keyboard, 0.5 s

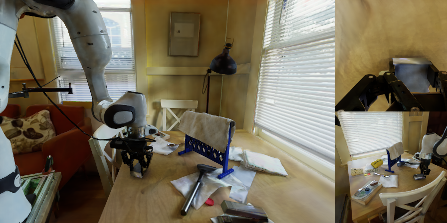R -129 407 637, -1 100 1, -97 -1 25, 49. Camera 430, 0 21 98, 100 -1 0

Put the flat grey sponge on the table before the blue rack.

> s1 x33
